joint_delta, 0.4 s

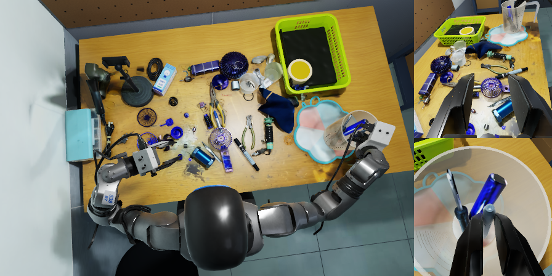R joints -7 -59 -54 12 11 70 39, 197 -498 153, 61 -36 -70, -46 -89 6, 11. L joints -34 69 34 -38 -68 67 -55, 203 90 293, 26 -91 -33, -96 -22 -15, 34. Camera 120 17 941, 16 -2 -99, -13 -99 0

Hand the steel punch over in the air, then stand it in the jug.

R497496507498507503506489 L500500500500500500500499
